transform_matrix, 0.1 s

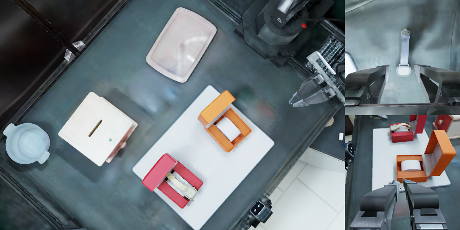R -156 -262 178, 19 83 -52, 98 -19 5, 0. L -181 286 52, 1 -1 -100, 23 97 -1, 42. Camera 11 13 848, 7 -7 -100, -76 -65 0
right matrix: 0.058 0.980 0.190 -0.156 0.517 -0.192 0.834 -0.262 0.854 0.050 -0.518 0.178; gripper: 0.000
left matrix: -0.973 0.230 0.011 -0.181 0.230 0.973 -0.008 0.286 -0.012 -0.005 -1.000 0.052; gripper: 0.042

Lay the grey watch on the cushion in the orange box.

right matrix: 0.069 0.986 0.154 -0.167 0.511 -0.168 0.843 -0.264 0.857 0.021 -0.515 0.184
left matrix: -0.972 0.234 0.018 -0.179 0.234 0.972 0.009 0.290 -0.015 0.013 -1.000 0.048
